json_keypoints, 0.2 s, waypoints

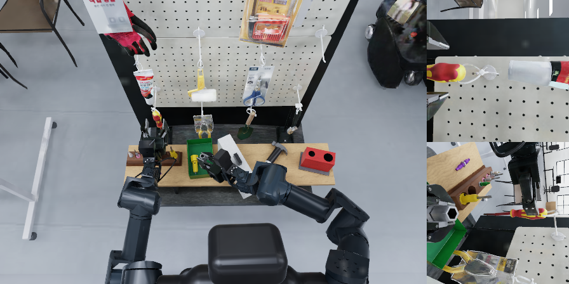R 466 104 275, 60 70 -38, 76 -65 0, 20. L 580 276 356, 100 -1 0, -1 -100 0, 58. Camera 15 48 1322, 44 1 -90, -1 -100 -2
{"right": {"points": [393.4, 20.0, 320.9, 450.3, 117.1, 274.8, 480.8, 91.1, 275.0]}, "left": {"points": [459.7, 276.2, 355.5, 579.5, 236.6, 356.0, 579.9, 314.5, 355.7]}}

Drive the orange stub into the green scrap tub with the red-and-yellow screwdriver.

{"right": {"points": [393.4, 20.0, 321.0, 457.9, 110.7, 275.0, 473.1, 97.7, 275.1]}, "left": {"points": [468.8, 274.7, 355.6, 588.5, 234.6, 356.0, 589.1, 312.8, 355.8]}}
